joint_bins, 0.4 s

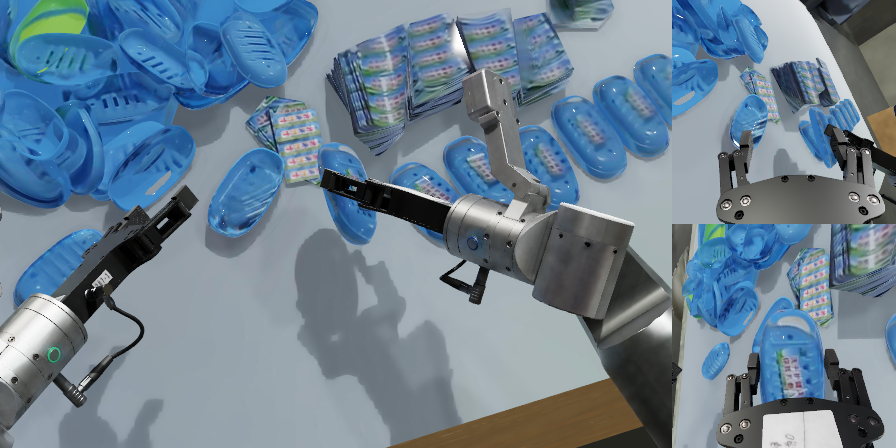R joints 5 17 -16 -105 78 37 -30, 507 -74 91, 73 48 -49, 2 -73 -68, 58. L joints -4 6 -7 -104 -45 60 -17, 502 117 148, 69 -66 -29, -31 -63 71, 70. Camera 119 64 816, 44 -13 -89, -28 -96 0

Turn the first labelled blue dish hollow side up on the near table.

107 120 148 130 146 122 173 63 128 127 132 147 76 143 136 255
